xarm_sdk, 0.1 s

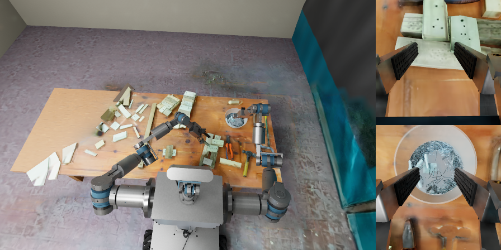R 693 -354 101, 41 1 -91, 4 -100 0, 56. L 508 -129 42, -7 -62 -78, -99 11 1, 59. Camera -159 -1 1385, 51 2 -86, 6 -100 1
right.set_servo_cartesian([692.7, -354.4, 100.7, 179.7, -23.9, 2.3])
right.set_gripper_position(506)
left.set_servo_cartesian([508.2, -129.1, 41.8, 179.5, -38.4, -95.8])
left.set_gripper_position(536)

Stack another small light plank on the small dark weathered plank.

right.set_servo_cartesian([690.4, -355.0, 95.2, 179.8, -23.5, 2.9])
right.set_gripper_position(522)
left.set_servo_cartesian([509.2, -135.5, 41.2, 179.9, -38.1, -95.9])
left.set_gripper_position(526)
